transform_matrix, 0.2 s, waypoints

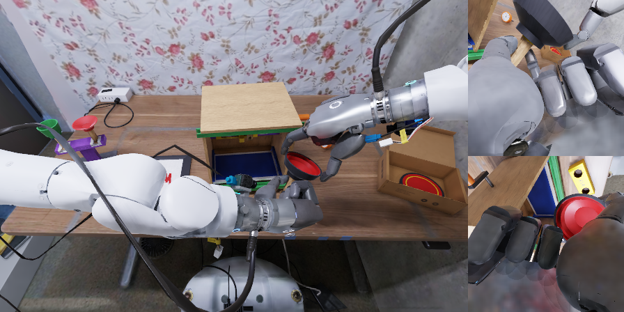R 351 -130 248, 3 4 -100, -71 -70 -5, 82, tips -70 -118 229, -70 -222 228, -20 -142 134, -1 -145 130, 17 -145 120. L 332 -97 207, 93 -38 -1, -37 -91 -20, 14, tips -71 155 213, -73 180 215, -35 150 115, -16 152 116, 7 157 113. Camera 42 28 609, 68 1 -74, 0 -100 -1
right matrix: 0.702 -0.712 0.029 0.351 -0.712 -0.701 0.036 -0.130 -0.005 -0.046 -0.999 0.248; gripper: 0.082; thumb: -0.070 -0.118 0.229; index: -0.070 -0.222 0.228; middle: -0.020 -0.142 0.134; ring: -0.001 -0.145 0.130; little: 0.017 -0.145 0.120
left matrix: -0.065 -0.371 0.926 0.332 -0.192 -0.906 -0.377 -0.097 0.979 -0.202 -0.013 0.207; gripper: 0.014; thumb: -0.071 0.155 0.213; index: -0.073 0.180 0.215; middle: -0.035 0.150 0.115; ring: -0.016 0.152 0.116; little: 0.007 0.157 0.113

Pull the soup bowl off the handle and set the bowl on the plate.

right matrix: 0.702 -0.712 0.028 0.351 -0.712 -0.701 0.036 -0.130 -0.006 -0.045 -0.999 0.248; gripper: 0.039
left gripper: 0.000
